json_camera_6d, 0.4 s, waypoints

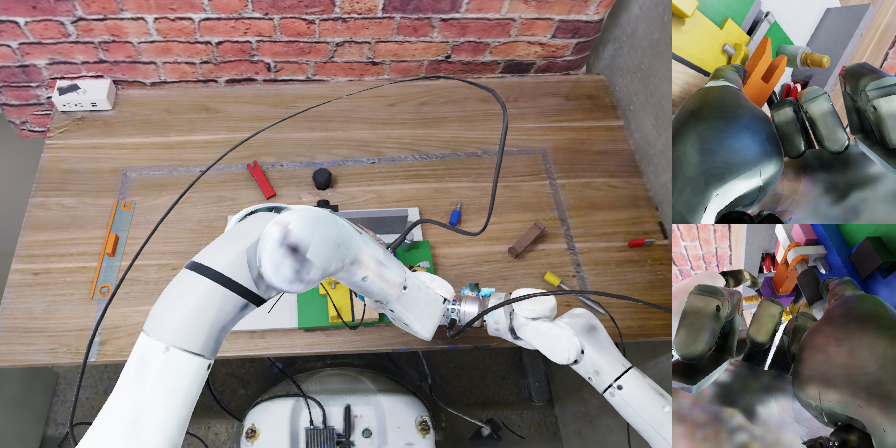R 118 130 1114, -27 -2 96, 96 8 27, 17, tips 43 -147 237, 44 -173 238, 32 -140 150, 53 -143 142, 67 -149 120. L 15 89 1121, -41 45 79, -10 -89 45, 26, tips -6 149 237, -7 190 237, 4 149 142, 22 154 132, 41 162 118. Camera 1123, 0 -48 -88
{"right": {"position": [0.118, 0.130, 1.114], "rotation": [0.086, -0.996, 0.005, 0.958, 0.084, 0.273], "gripper": 0.017, "thumb": [0.043, -0.147, 0.237], "index": [0.044, -0.173, 0.238], "middle": [0.032, -0.140, 0.150], "ring": [0.053, -0.143, 0.142], "little": [0.067, -0.149, 0.120]}, "left": {"position": [0.015, 0.089, 1.121], "rotation": [-0.905, -0.109, -0.412, -0.097, -0.889, 0.448], "gripper": 0.026, "thumb": [-0.006, 0.149, 0.237], "index": [-0.007, 0.190, 0.237], "middle": [0.004, 0.149, 0.142], "ring": [0.022, 0.154, 0.132], "little": [0.041, 0.162, 0.118]}}

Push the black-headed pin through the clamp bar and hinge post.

{"right": {"position": [0.121, 0.117, 1.117], "rotation": [0.089, -0.996, -0.007, 0.960, 0.084, 0.268], "gripper": 0.000, "thumb": [0.043, -0.147, 0.237], "index": [0.044, -0.173, 0.238], "middle": [0.032, -0.140, 0.150], "ring": [0.053, -0.143, 0.142], "little": [0.067, -0.149, 0.120]}, "left": {"position": [0.017, 0.089, 1.121], "rotation": [-0.906, -0.110, -0.408, -0.096, -0.887, 0.452], "gripper": 0.000, "thumb": [-0.006, 0.147, 0.237], "index": [-0.007, 0.188, 0.237], "middle": [0.004, 0.149, 0.142], "ring": [0.022, 0.153, 0.132], "little": [0.041, 0.162, 0.118]}}
